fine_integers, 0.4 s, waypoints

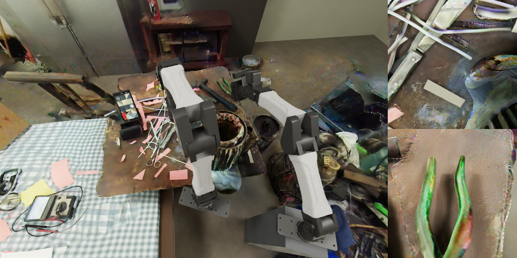R 574 158 23, 62 51 -59, 64 -77 1, 28. L 243 352 145, 4 -5 -100, 48 -88 6, 31. Camera -122 191 728, 51 15 -84, 27 -96 -1
57374,15810,2295,-24062,-8790,-12198,2828,24257,35190,14463,29840,7644,320,3136

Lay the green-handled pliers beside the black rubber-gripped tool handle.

58252,16237,1475,-23944,-8262,-12734,0,18785,40109,13387,30786,4245,-51,3192
